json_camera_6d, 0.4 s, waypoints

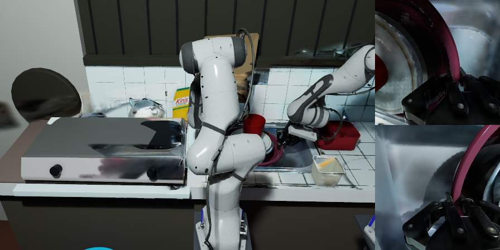R 467 111 1655, -32 76 57, -95 -29 -14, 19. L 157 108 1656, 29 79 54, -96 24 16, 20. Camera 1057, 0 -85 -53
{"right": {"position": [0.467, 0.111, 1.655], "rotation": [-0.054, 0.581, -0.812, -0.947, -0.287, -0.142], "gripper": 0.019}, "left": {"position": [0.157, 0.108, 1.656], "rotation": [-0.001, 0.560, -0.828, -0.957, 0.239, 0.162], "gripper": 0.020}}

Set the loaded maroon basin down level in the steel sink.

{"right": {"position": [0.464, 0.110, 1.655], "rotation": [-0.055, 0.579, -0.813, -0.945, -0.293, -0.145], "gripper": 0.000}, "left": {"position": [0.157, 0.108, 1.661], "rotation": [-0.004, 0.581, -0.814, -0.961, 0.223, 0.164], "gripper": 0.000}}
